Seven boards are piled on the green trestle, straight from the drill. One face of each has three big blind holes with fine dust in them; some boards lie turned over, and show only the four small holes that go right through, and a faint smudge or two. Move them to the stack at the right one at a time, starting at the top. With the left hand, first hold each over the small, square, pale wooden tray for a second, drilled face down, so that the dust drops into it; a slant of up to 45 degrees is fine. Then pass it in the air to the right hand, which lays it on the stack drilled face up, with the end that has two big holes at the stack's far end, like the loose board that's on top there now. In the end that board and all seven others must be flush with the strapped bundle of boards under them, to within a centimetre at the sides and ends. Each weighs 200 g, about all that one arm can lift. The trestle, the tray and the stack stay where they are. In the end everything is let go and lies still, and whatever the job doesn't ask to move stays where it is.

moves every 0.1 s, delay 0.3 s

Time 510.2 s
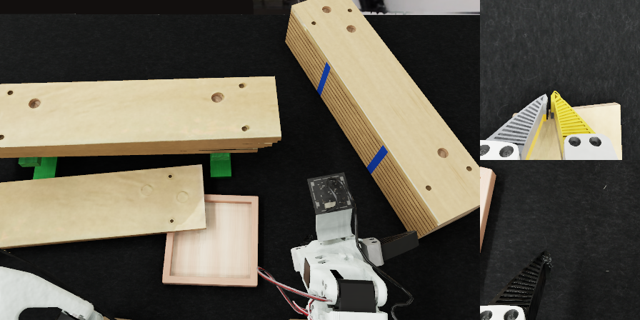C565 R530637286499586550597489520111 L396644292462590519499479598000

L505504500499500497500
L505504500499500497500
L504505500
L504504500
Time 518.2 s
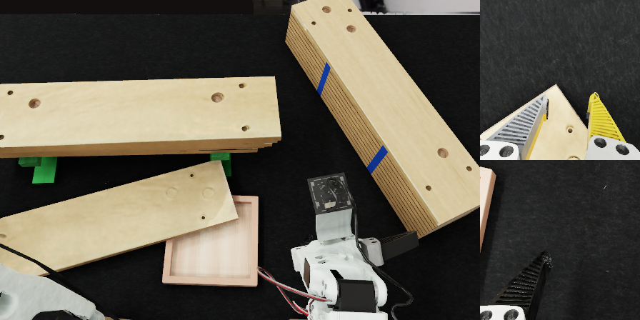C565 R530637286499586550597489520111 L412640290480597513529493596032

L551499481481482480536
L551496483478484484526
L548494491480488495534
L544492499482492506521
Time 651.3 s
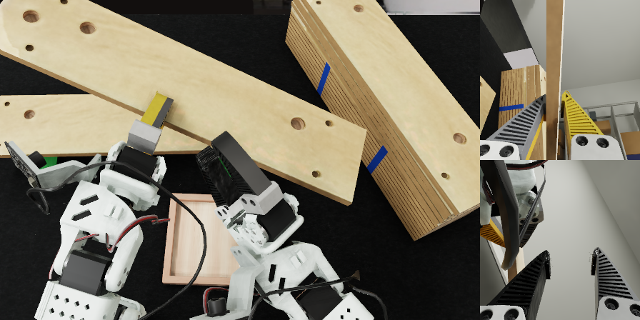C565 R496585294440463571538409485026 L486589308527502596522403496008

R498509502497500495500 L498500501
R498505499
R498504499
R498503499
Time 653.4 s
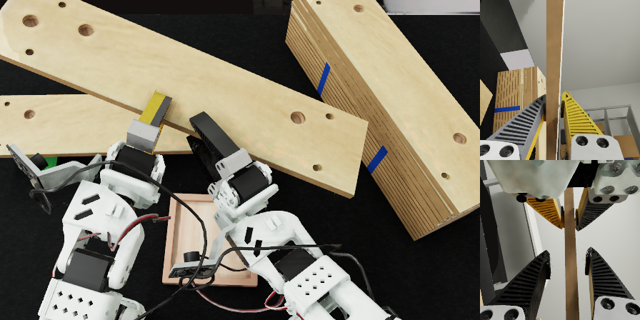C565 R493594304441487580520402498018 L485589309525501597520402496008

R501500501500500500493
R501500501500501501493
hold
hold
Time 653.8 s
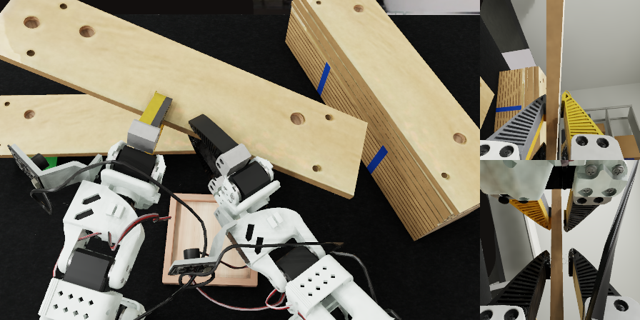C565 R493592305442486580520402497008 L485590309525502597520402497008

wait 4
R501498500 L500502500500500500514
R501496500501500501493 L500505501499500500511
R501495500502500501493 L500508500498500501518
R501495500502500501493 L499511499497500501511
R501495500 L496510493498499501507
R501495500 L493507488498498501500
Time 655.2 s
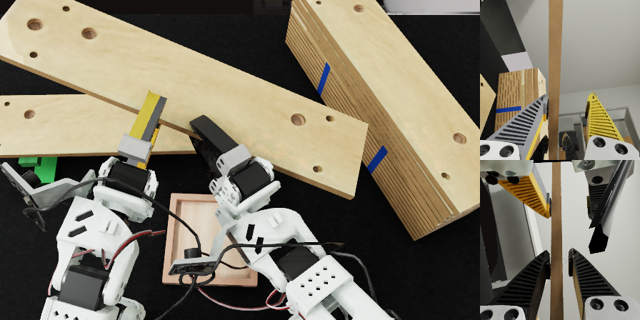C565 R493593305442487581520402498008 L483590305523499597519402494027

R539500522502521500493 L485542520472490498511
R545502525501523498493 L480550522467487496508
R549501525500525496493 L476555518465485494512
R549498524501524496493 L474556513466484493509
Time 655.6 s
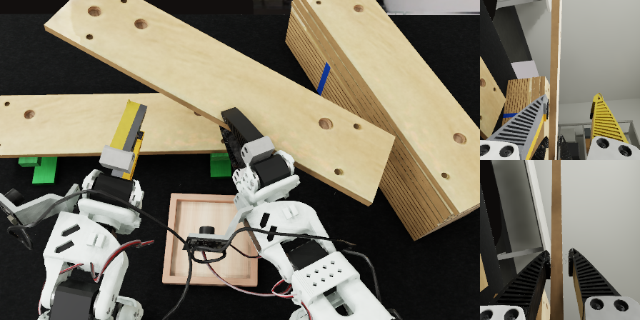C565 R503598311458494590516401501008 L478594305515508599517402505032

R550496522502523496493 L477550506471486494506
R551498520501522495493 L481544501475488494500
R545498515502518495493 L488533499482492495500
R538496511504515496493 L494524497488496497500
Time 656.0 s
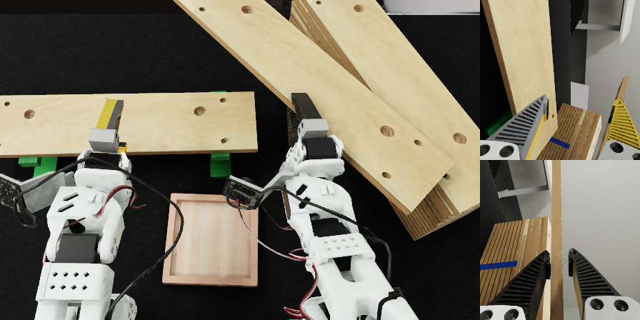C565 R523604320491505599511401506008 L469613312497548588503412548045

R525493507506509497493 L498516497492498499500
R515491505506506497493 L499511496494499499500
R506490504506502497493 L500509496495500499500
R502489502506500498493 L500509496495500500500
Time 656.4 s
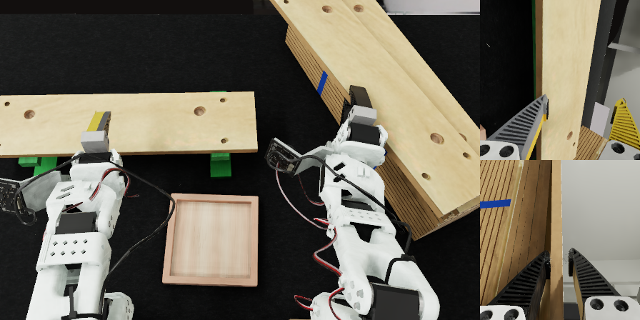C565 R540609325515510598508401509008 L464621312491562578493421561046

R500488502506500498493 L500509496495500500500
R500488502505500498493 L500509496495500499500
R500488502505500498493 L500507497496500500500
R500488502506500498493 L501505498497500500500
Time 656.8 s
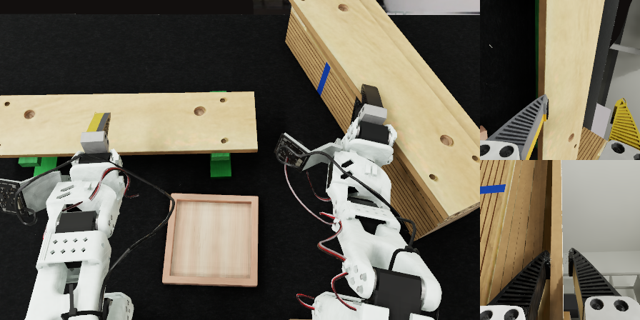C565 R543609325519510598508401508008 L464622312491562578492422562046

R500490502505500498493 L500503499
R500492501504500499493 L500502499
R499495500
R499497500
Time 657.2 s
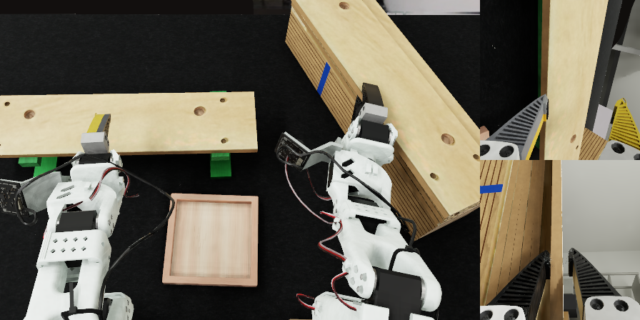C565 R543608326519508598507400507008 L464623312491563577492423563046

R499497500
R500498500
hold
hold
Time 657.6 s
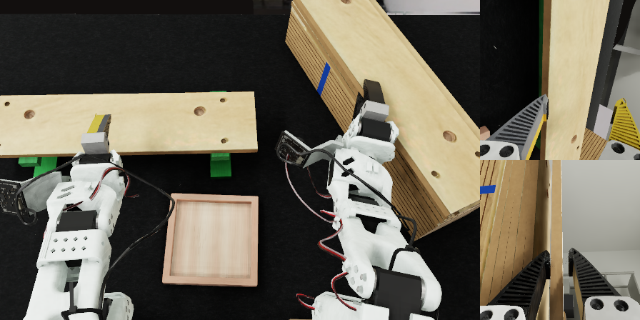C565 R543607326519506598507400505008 L464623312491564577492423563046

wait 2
R500504500 L500513502498500500500
R500509501 L499527504496500500500
R500515501498500501493 L499526505500500500500
R500519500496500502493 L500519506506500501500
R500517499495500502493 L500510507514500502489
R500518499492500503493 L499503507519500502489
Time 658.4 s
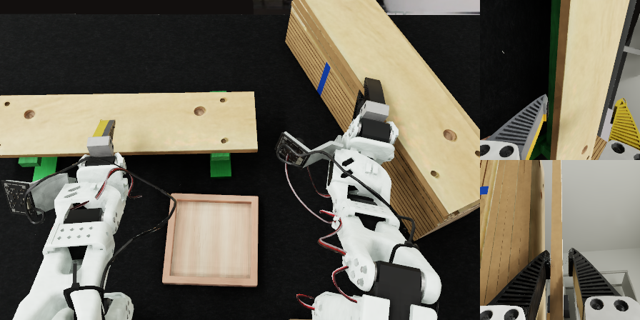C565 R543607326519503598506400501008 L464629314491565575492424565046

R500517499492500503515 L500499506518500502484
R500518498491500503515 L500496505516500502489
R500520499489500503534 L500492505514500502482
R500524499487500504526 L500489505513500502486
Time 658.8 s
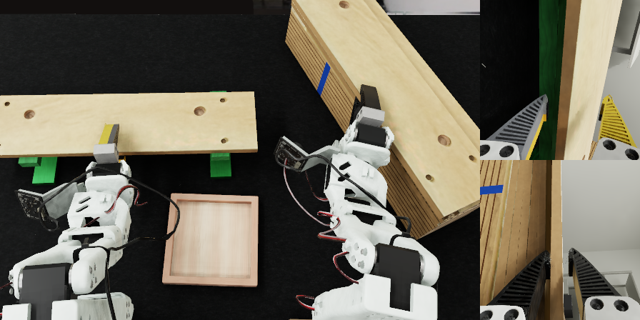C565 R543611326519504598506400503009 L463632318490546588494411546035

R500525499486500504533 L500492503508500501477
R500525499486500504522 L500497502503500500483
R500525498486500504520 L500495502502500500490
R500524497487500504511 L500490503502500500490
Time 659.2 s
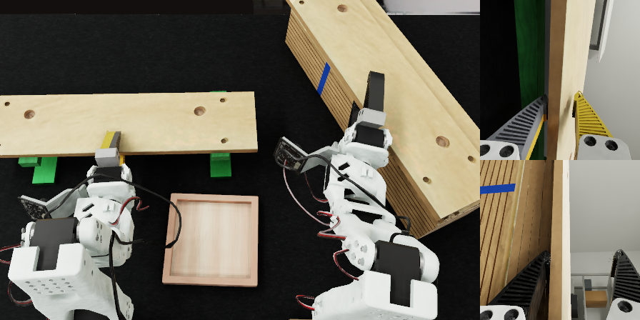C565 R543613327519509598507401508045 L463629319489528595496404528014

R497521497489499504506 L500486502505500501490
R494519497490499504500 L501483500509500501490
R489519497491496506500 L500477500514500502490
R485518498492495507500 L500471501517500502491
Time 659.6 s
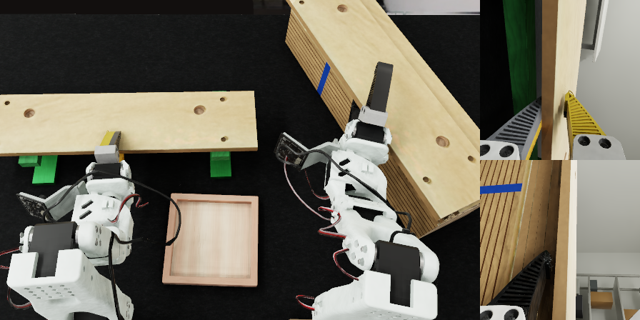C565 R543614327519514597508401513069 L463627320489528595496404527010

R480518499492494509500 L500471502517500502492
R476517499492492509500 L500470503518500502492
R482516499492496520490 L500476502513500502492
R488515499492501532490 L500480502510500501492
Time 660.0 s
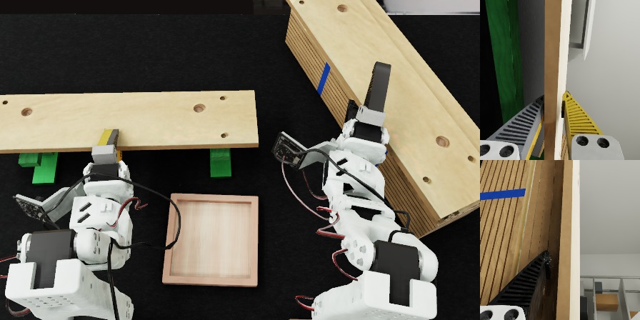C565 R542614328517515597511401513070 L463624319489521597496402521008

R492507501493503539478 L500484502508500501492
R493499502495505543483 L500488502506500501492
R493497501495506544475 L500488502506500501492
R493500499493506544483 L500488501506500501492
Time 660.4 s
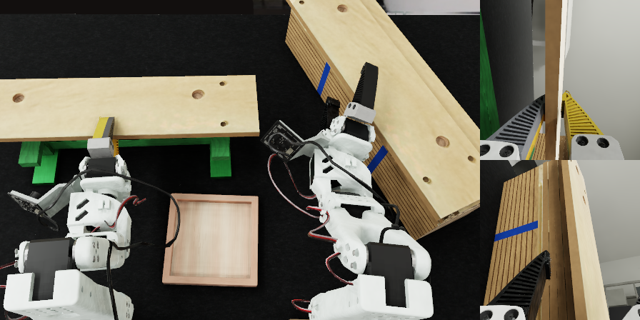C565 R536616329508519598537408514062 L463618320489509599497400508008

R492504497491506543485 L500488501506500501492
R492509495489507543493 L500488502506500501493
R493513494488507537500 L500493501504500500493
R494515493487507531500 L501495501503500501493
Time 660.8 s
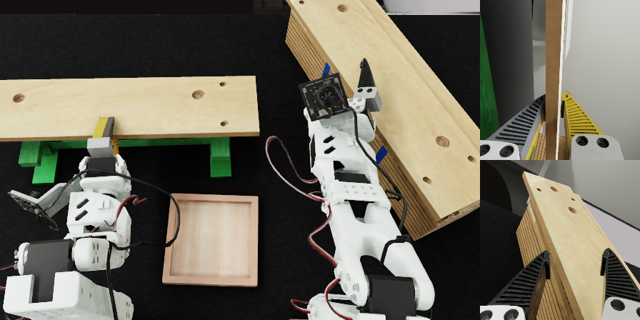C565 R534608330504520598590457505031 L463617320489508599497400508008

R495517494488505522500 L501496501
R496518495489503513500 L500496501
R496519495490501507500 L500497500
R496518496491499503500 L500497500
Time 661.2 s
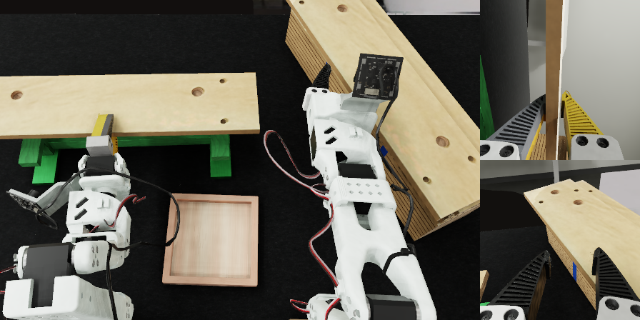C565 R532607329502526596600506496027 L463616320489506599498400506008

R496517496491499502500
R496518496491499502500
R496518496491499502500
R496517496492499502500
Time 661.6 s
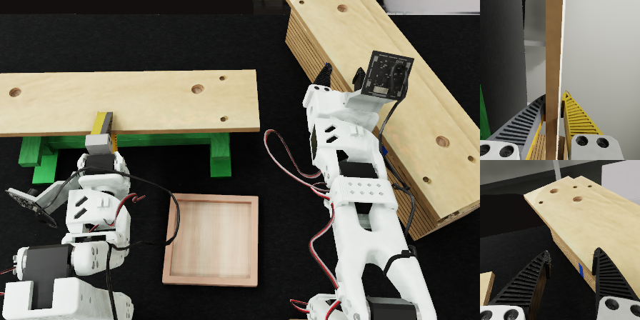C565 R532607329502528596599513494027 L463615320489505599498400504008

R498513497494499501500
R499510498495500500500
R499506499497500501500
R499504499
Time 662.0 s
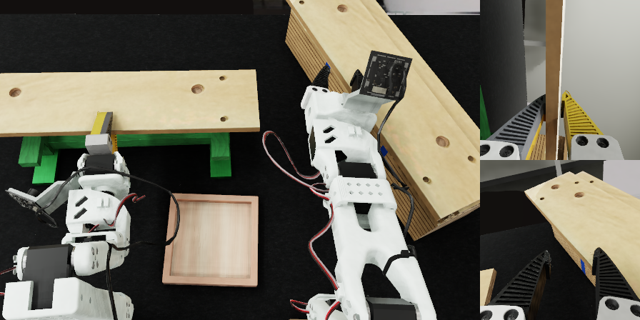C565 R531608329501530595599514494027 L463615320489505599498400504008

R500502499
hold
hold
hold
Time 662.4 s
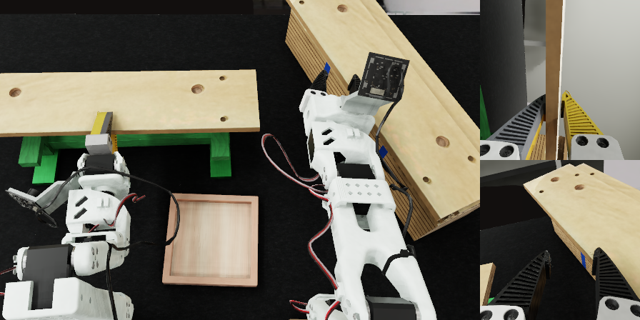C565 R531609328501533595599515494027 L463615320489505599498400504008

R500504500498500500500 L503495502501501504493
R501508500496500500500 L507490503502503508493
R501512499495501500500 L515478505503505519493
R502512499495501501500 L523468506504507527493
R505507501497502501500 L530456501508508535493
R508502503499503500500 L532450495510508540493
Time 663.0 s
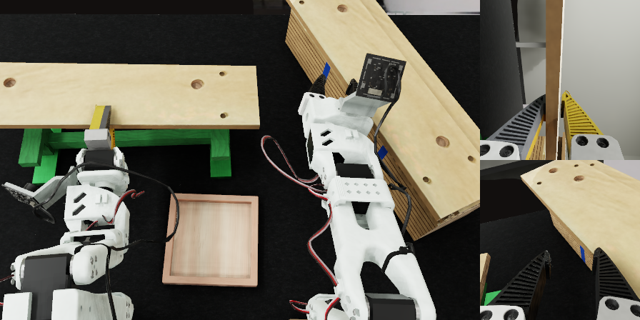C565 R531612328501537593599514493027 L464612321490501599507400502008

R511500505500504500500 L533451485510507542493
R512498506501504500500 L531453477511506543493
R513497505501504500500 L526463471511505544493
R514497505501505500500 L523472468511504544493
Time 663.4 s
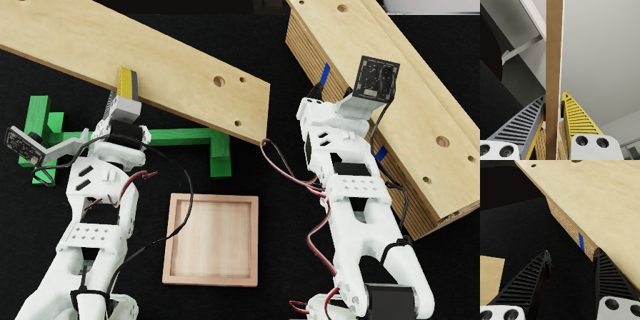C565 R531615328501542591599515492027 L475595321506490599558419488008

R515497505501505500500 L519485467510504544493
R515497505501505500500 L516494467509505544493
R515497505502505500500 L512505468507505544493
R515498504501505500500 L511512469507507544493
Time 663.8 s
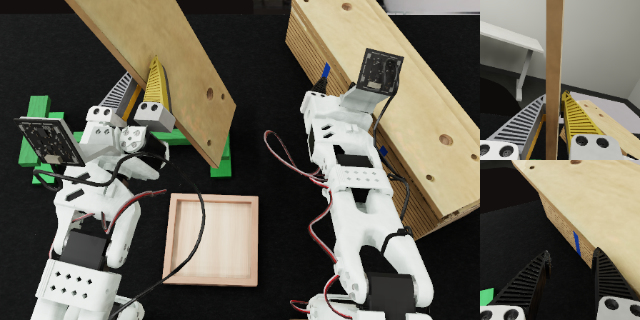C565 R532615330503542591598515490026 L486580310525485596593476472008

R512498503501504500500 L508517470507509545493
R510497501502503500500 L505520471508511544493
R508496500502503499500 L503519475508511538493
R508497501 L502517479508512531493
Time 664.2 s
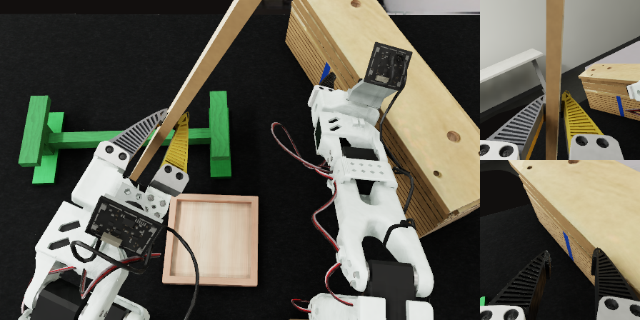C565 R535616332506542590598515487026 L490582298540494591586535464008

R508497501502503500500 L501513486505508521493
R508497500 L500508492503506513493
R506498500 L500504496501503507493
R503498500 L501503498499502503493
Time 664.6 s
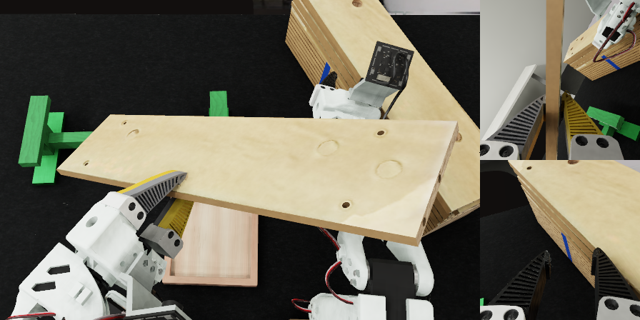C565 R536615332506542590598515486026 L492589286556511582542581460008

R501498500 L501502499
R501498501 L501502500
L501503500
L501503500
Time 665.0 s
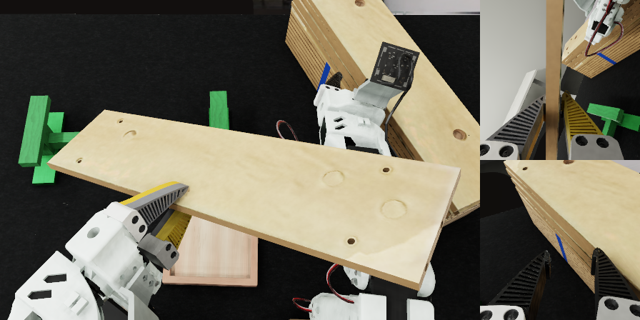C565 R537616332508542590598515484026 L492590284557513581535586461008

L501502500
hold
hold
hold
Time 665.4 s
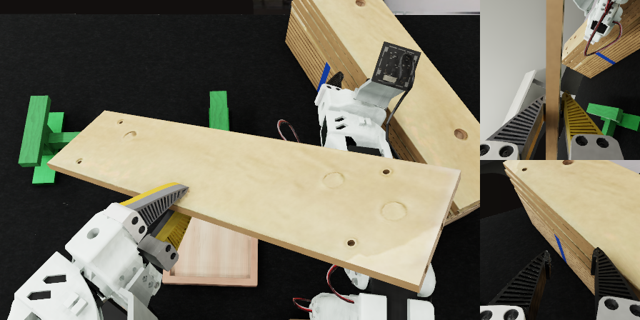C565 R537615332508542590598515484026 L492590284558514581534586461008

hold
hold
hold
R496499496500499500500 L499493499502499496493
R492499493499497500500 L498487499505499493493
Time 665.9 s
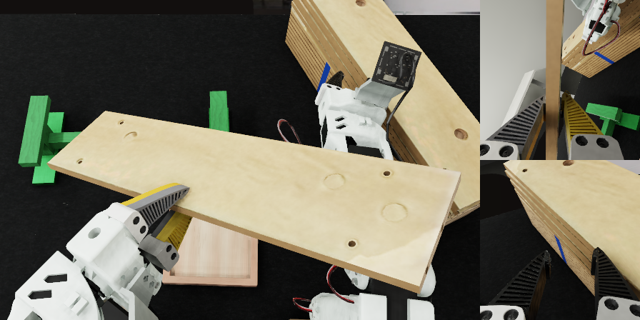C565 R537615332508542590598515484026 L492591284558514580534586461008

R485501487497491493500 L496479498506498488493
R478502483497485486500 L495473498506497483493
R473504479497480478500 L495466499504497475493
R467505477498475473500 L495464502502496471493
R465505477502472468500 L495462505501498467493
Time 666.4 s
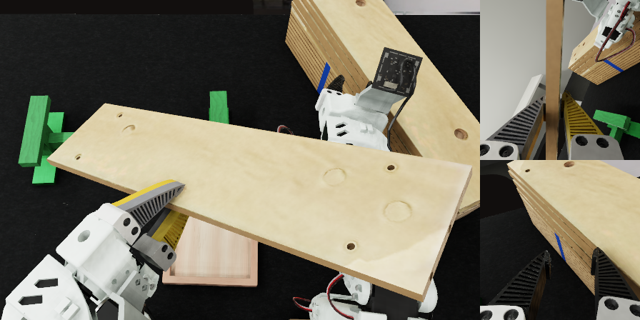C565 R536614329508541591599510487026 L491585283558504581542584466008

R464505477505469465500 L495461507499500463493
R464503477509469465500 L496463512496502460493
R464502478512469464500 L497464515495505458493
R464501479514470466500 L497471521493508458493
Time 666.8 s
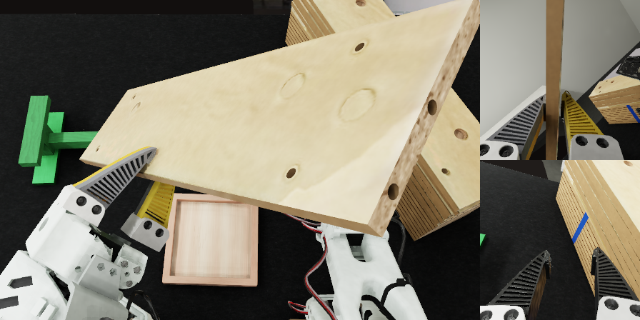C565 R526616319494542591593468520026 L490570285551479584576557469008

R464500479516471470500 L496476524493510458493
R466495480518474475500 L497488528489512460493
R467492481518476479500 L499497531487514462493
R468483483520479486500 L500513534483513465493
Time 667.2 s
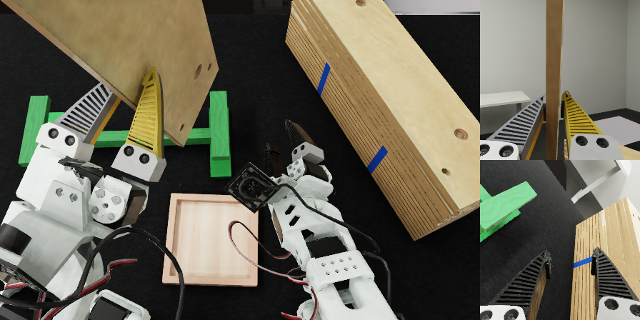C565 R514616312475533591550424541026 L489557293538460584591498458008

R470477484521481491500 L501527536478513468493
R475472485521485496500 L502540535473511471493
R479471485520488501500 L502546531472509474493
R485471487518491504500 L500546522475506477493
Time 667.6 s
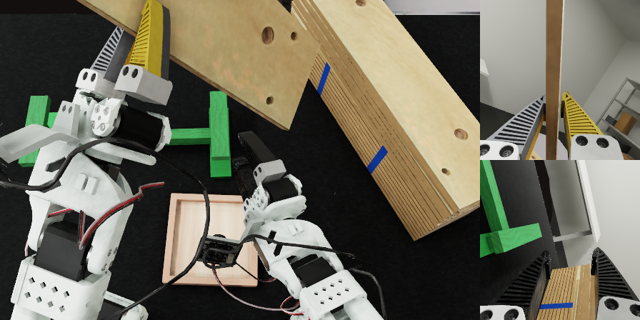C565 R503610306455517588517405527026 L490558305530461587565441451008

R490472489515493505500 L499546516476503480493
R497478495510498504500 L499538508481502485493
R502484500507501503500 L498531503485501489493
R508495506501505501500 L498515500493500493493
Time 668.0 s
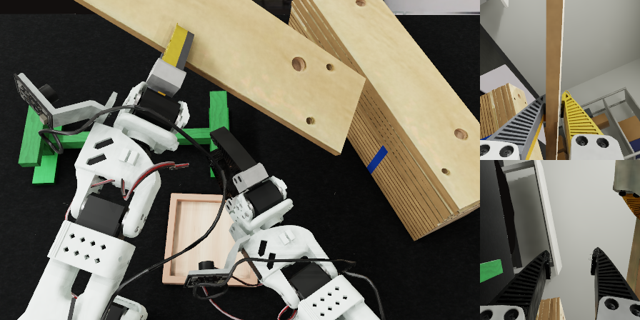C565 R497599303444494583517401504026 L491577316530488595533408478008

R512503511496508500500 L498502499500500497493
R509504508497505499500 L498498499
R502504502 L498498499
R498504499 L498498499
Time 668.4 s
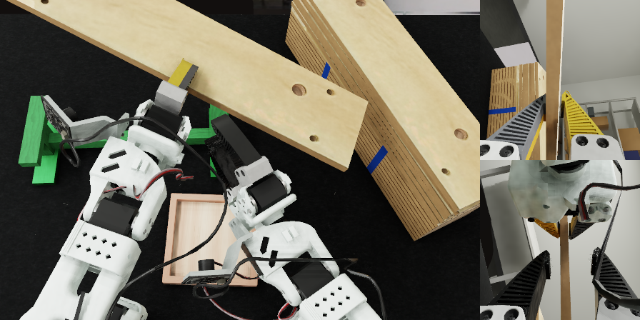C565 R498593303447484583522402495026 L491588318530503595522402497008

R498503499 L498498499
R499503500 L499498499
R499504500 L499498499
R498503499 L499498499
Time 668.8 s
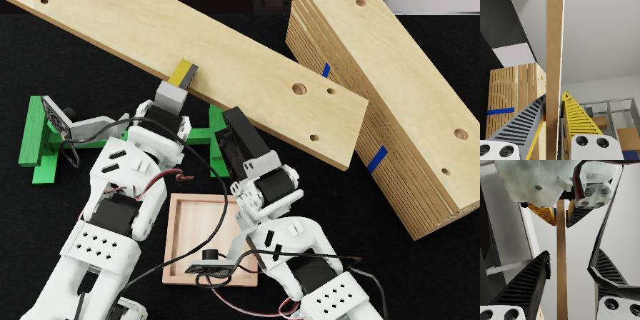C565 R500593304450484585521402494026 L491588318530503595521402496008

R499502500
hold
hold
hold
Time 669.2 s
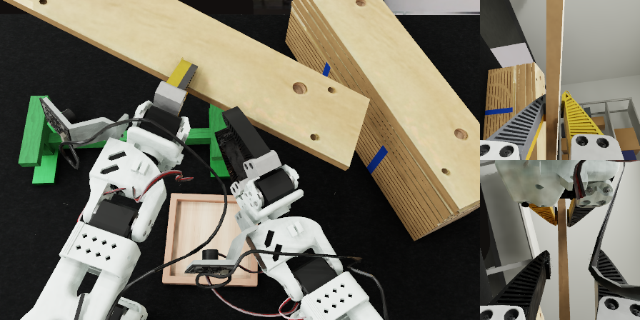C565 R500593304450484585521402494026 L491588317530502595520402495008

hold
R499500502499500500500
R500499505
R500498511500503501500
R501497515500504501500
R503497516500504501500
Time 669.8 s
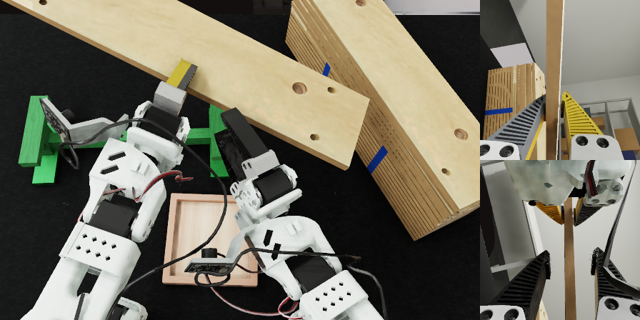C565 R499594305450488586519402498026 L491588317530502595520402495008

R503496515501504501500
R503493509501503501485
R503490503501502501485
R503492501501501502480
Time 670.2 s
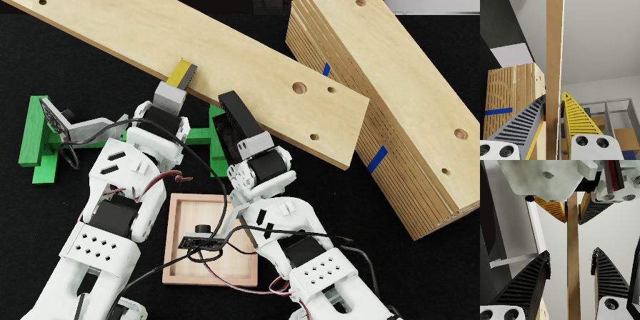C565 R499594310453489588519402498026 L491588317530502595520402495008

R502497500500501501487
R502500500500501500493
R502500501500501501493
R501500501500501501493
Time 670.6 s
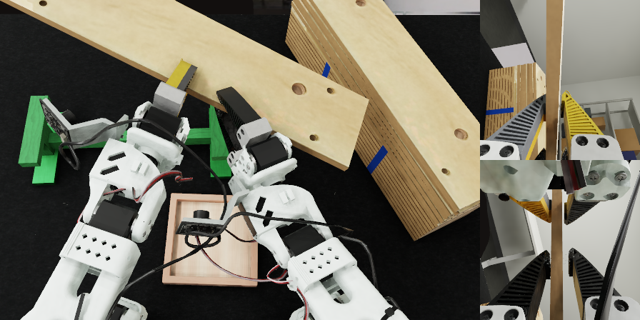C565 R499591312455487588520402496008 L491588317530502595520402496008

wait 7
R501498499 L499502500499500500514
R501496499501500501493 L500505501498500500511
R501495500502500501493 L499509500497499501518
R501493500503500501493 L498513500497499501511
R501495500 L495511494497498501507
